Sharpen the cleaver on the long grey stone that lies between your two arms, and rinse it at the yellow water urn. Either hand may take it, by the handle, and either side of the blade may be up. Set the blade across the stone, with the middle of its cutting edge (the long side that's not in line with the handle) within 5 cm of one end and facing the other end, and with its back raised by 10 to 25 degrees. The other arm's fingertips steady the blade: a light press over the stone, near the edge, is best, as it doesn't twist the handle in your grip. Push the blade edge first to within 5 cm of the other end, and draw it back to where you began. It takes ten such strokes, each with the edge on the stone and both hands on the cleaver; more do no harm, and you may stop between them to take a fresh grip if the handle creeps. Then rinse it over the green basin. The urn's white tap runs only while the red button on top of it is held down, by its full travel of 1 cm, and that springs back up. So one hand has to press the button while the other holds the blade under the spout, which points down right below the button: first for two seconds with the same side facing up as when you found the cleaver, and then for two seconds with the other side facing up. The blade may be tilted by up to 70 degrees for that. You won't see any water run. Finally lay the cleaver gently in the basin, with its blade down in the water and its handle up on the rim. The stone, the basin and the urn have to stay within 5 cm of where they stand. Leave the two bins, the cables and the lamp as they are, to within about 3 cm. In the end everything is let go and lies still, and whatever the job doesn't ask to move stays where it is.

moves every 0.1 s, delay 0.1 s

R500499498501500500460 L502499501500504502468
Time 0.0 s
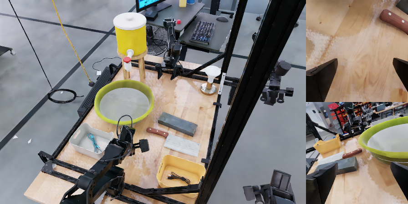C547 R515706486463522410413526542080 L477733387520578560596471506080

R501497495502500499460 L505497503499507503468
R502496490505501498460 L510494506499515507479
R503495487507502498460 L514493508498521509500
R504494482508502498464 L517491511498529512500
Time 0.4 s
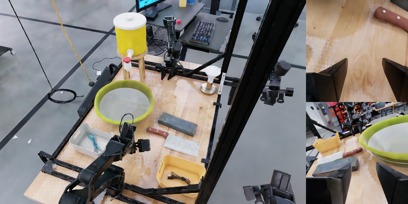C547 R516705483463528412414525544020 L480731389523581554597479489048

R504494478509502498480 L519491514498533514500
R505492472511503498500 L521491515498535513500
R505491469513504498500 L521492515498535512500
R506491467513505498500 L521492515499535511500
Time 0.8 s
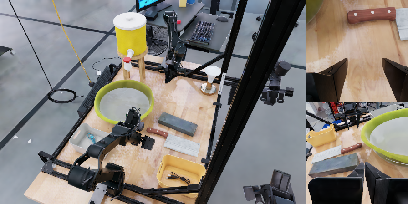C547 R518704472460544419416518551000 L487728395531587537584493446048

R506492466512506499500 L520493515500535511500
R506491465510506500500 L520494516500536509500
R505491464509506500500 L519495517500536508500
R506492466509506500500 L519496518500536506500
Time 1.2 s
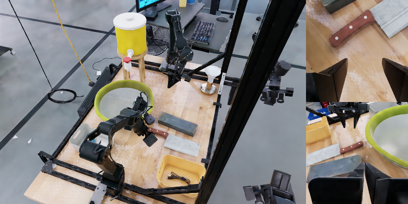C547 R520701459454556431421510560000 L495726402535592520548500412048

R506493467508506500500 L519497519500536506500
R505494471507505501500 L518498519500537504500
R504495474506505501500 L516500520500537502500
R504495480504504501500 L513501519500533501500
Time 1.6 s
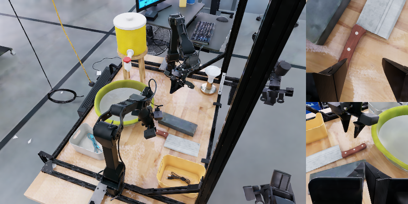C547 R522699447448562441426502567000 L502725410536593501499501400048

R503496483503503501500 L512502517500528500500
R502497488 L508501512499520500500
R502498492501501501500 L506501509500514499500
R501499497 L503500503500506499500
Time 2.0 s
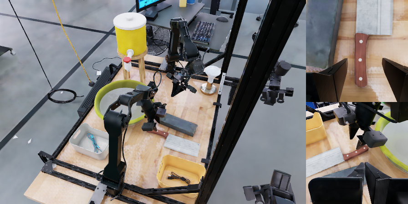C547 R523698441446563444428499569000 L505726415535593489469500405048

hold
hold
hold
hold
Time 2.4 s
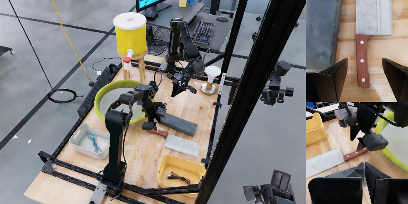C547 R524698441445562444428499569000 L506726415535593488468500405048

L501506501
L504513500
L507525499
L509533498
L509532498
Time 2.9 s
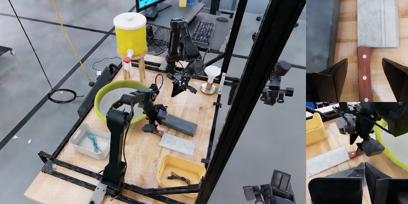C547 R524698441445562444428499569000 L508735415535593489468501405048

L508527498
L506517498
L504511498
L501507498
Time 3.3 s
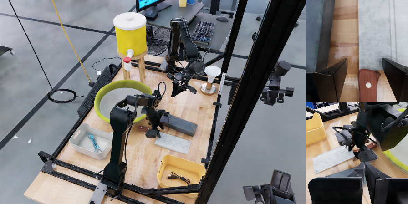C547 R524698441445562444428499569000 L511741415536593490468502405048

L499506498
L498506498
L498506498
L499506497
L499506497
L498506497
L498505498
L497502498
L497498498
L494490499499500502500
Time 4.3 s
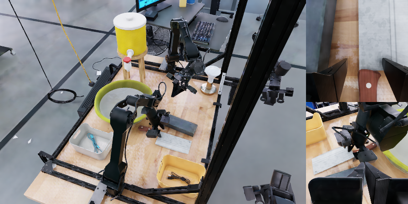C547 R524698441445562444428499569000 L511741415537592490468502405048

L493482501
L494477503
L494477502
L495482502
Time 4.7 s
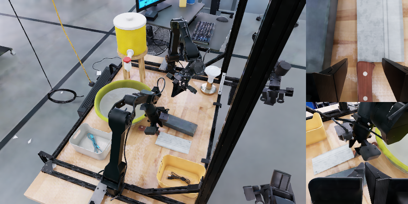C547 R524698441445562444428499569000 L508733415534593489468500405048

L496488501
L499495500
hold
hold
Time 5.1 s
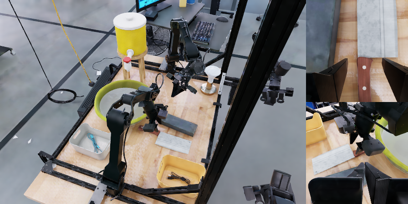C547 R524698441445562444428499569000 L507730415534593488468500405048

hold
L498502501501500503500
L496504502502500507500
L492508503505499514500
L490510504508499519500
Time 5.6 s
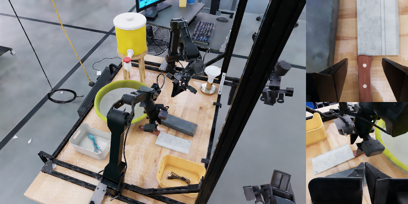C547 R524698441445562444428499569000 L506731416526596491468500405048

L488513504509499523500
L487514504509499524500
L488515503507499519500
L490515502506499515500
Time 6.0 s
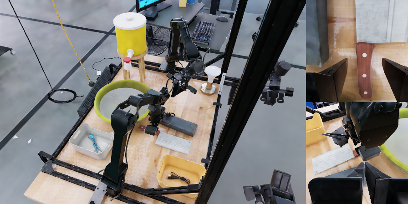C547 R524698441445562444428499569000 L501736417495600503468501405048

L494516502503499508500
L497516501501500503500
L498512501
L498508500
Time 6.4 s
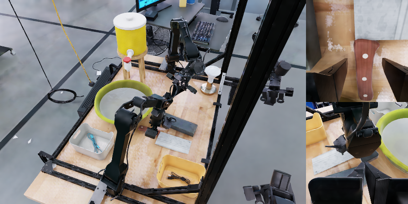C547 R524698441445562444428499569000 L499742418488599506469502405048

L499504500
L499502500
hold
hold
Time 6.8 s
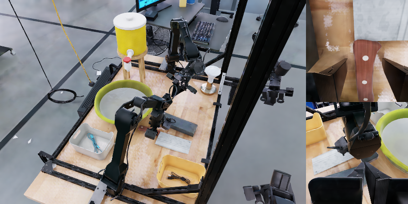C547 R524698441445562444428499569000 L499743418488599506469502405048

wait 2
L500501500500500501494
L500501500500500500494
L500501499500500500487
L500501499500500500487
L500500499500500500487
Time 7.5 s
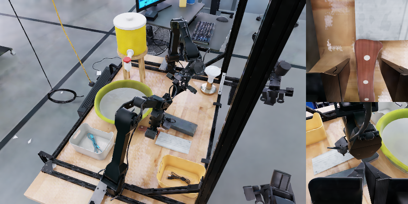C547 R524698441445562444428499569000 L499743418488599506469502405033

L499501499500500501487
L504500497499500498487
L509499496498500496487
L516495494496501491494
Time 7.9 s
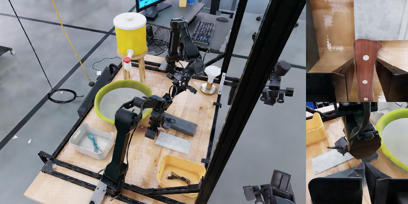C547 R524698441445562444428499569000 L500743417490599506469502405027

L521491493495501486494
L523486493494501480494
L522481495493501477504
L517479496492501476500
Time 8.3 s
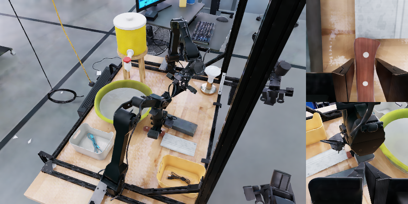C547 R524698441445562444428499569000 L508739414514599496469500405027

L513476497492501476500
L508474499492501476500
L505473499492502475500
L503475500493502478500
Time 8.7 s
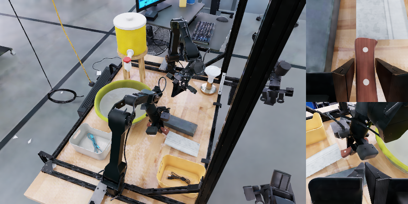C547 R524698441445562444428499569000 L511730413546588484468499405027

L503477500495501481500
L503483501497501487500
L501488501498500490500
L501493501499500495500
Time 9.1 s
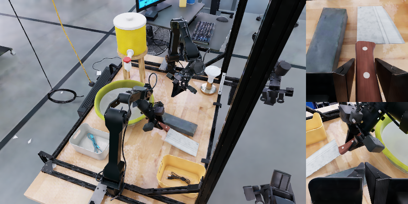C547 R524698441445562444428499569000 L512724413562576479468500405027

L501496500
L501497501
L501497502
L501497502
L501498501
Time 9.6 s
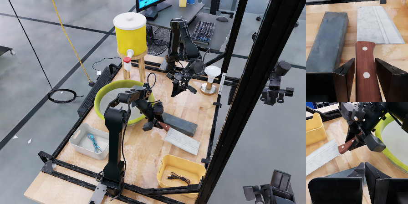C547 R524698441445562444428499569000 L512724413563574479468500405027

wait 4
L501498501500497498490
L502496502500494496490
L505495502500486493490
L507495503500480492490
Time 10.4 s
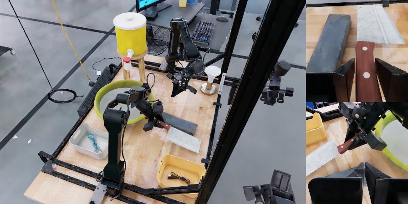C547 R524698441445562444428499569000 L513722414568571485477502403026

L508496503501472492490
L509497503502468492490
L508501501503466494490
L506503501504465495490
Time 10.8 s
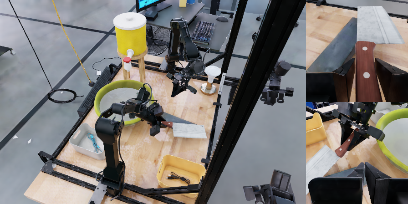C547 R524698441445562444428499569000 L516722414574565518519505402026

L504506500504464494490
L502507500504464493490
L499509500502464491490
L496511499502465490490
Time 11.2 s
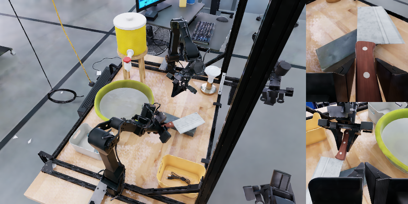C547 R524698441445562444428499569000 L518725413560559554563507423026

L495512499500469491490
L495514499497473493490
L496516499492481498490
L497517499489487502490
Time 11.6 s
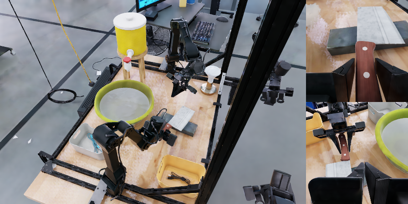C547 R524698441445562444428499569000 L516731413540557572587500451026

L498514500487493505490
L499512499487497507490
L497511499489499506490
L497509499493500505490
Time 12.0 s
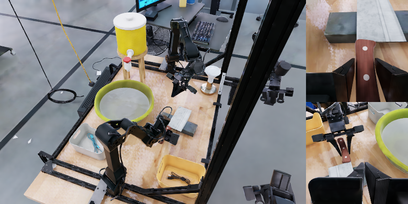C547 R524698441445562444428499569000 L516735412532571563590498456026

L498506499496500503490
L497504499
L498502500
L498502500
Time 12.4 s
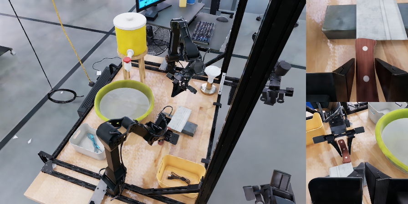C547 R524698441445562444428499569000 L516736412531573560590498456026

L498502499
L498502500
L498502500
L499502499
L499502499
hold
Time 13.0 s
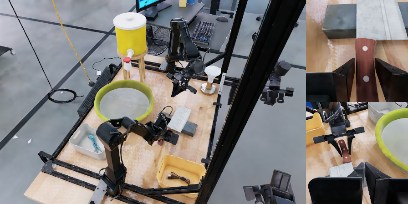C547 R524698441445562444428499569000 L516736412531574560590499456026

hold
hold
L500500500500500500514
L500500500500500500510
L500500500500500500507
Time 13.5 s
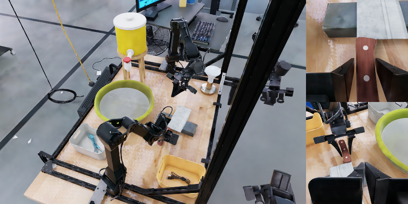C547 R524698441445562444428499569000 L515737412530574560590499456036

L502498501
L502500503
L503502504
L504505506
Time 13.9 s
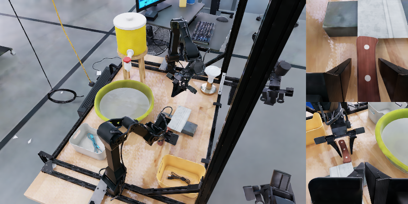C547 R524698441445562444428499569000 L515738413530574560590499457036

L505507508501500501500
L505507507
L504505506
L502502503
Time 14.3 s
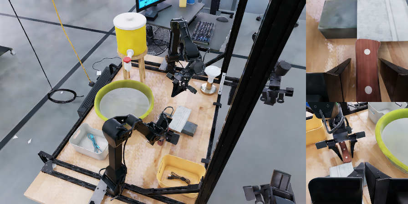C547 R524698441445562444428499569000 L517740415529574560590500457036

hold
hold
hold
R499504498 L500500501500500500463
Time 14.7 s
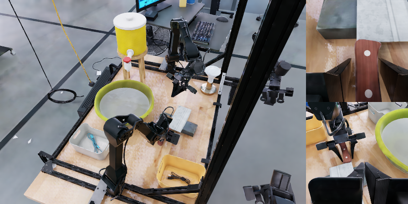C547 R524698441445562444428499569000 L517741415529574560590500457036

R498506496 L501500500500501500463
R495512494 L501500500500501500473
R492517492 L500500501500500500473
R489523489 L500500501500500500473
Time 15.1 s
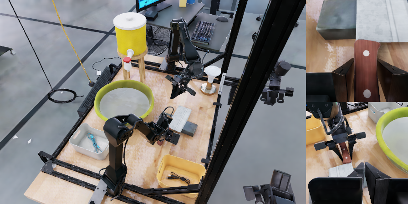C547 R522702439445563445428499570000 L517741415529574560590500456027

R488525488
R488527487 L497499500501499501490
R487527486 L493498500501498504490
R487526486 L485495502503497508490
